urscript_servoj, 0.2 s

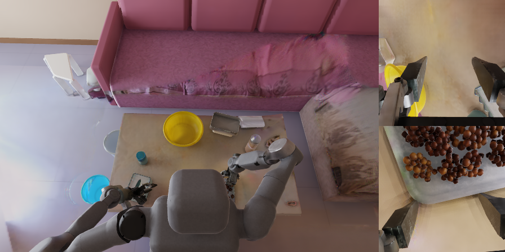R joints 25 54 -120 93 -24 6 -27, 350 -251 10, 1 0 -100, 16 99 0, 73. L joints 128 -24 -50 -121 64 -30 3, 235 235 177, 36 -60 -71, -35 62 -70, 54. Camera -83 28 1523, 49 0 -87, 2 -100 1
servoj([0.4390, 0.9434, -2.0937, 1.6203, -0.4255, 0.0972, -0.4635]) # right
rq_move(44) # right
servoj([2.2317, -0.4162, -0.8688, -2.1120, 1.1168, -0.5219, 0.0571]) # left
rq_move(99) # left

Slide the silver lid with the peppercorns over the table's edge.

servoj([0.4352, 0.9400, -2.0985, 1.6431, -0.4308, 0.0791, -0.4679]) # right
rq_move(48) # right
servoj([2.2101, -0.4290, -0.7573, -2.1004, 1.1773, -0.4735, -0.0181]) # left
rq_move(103) # left
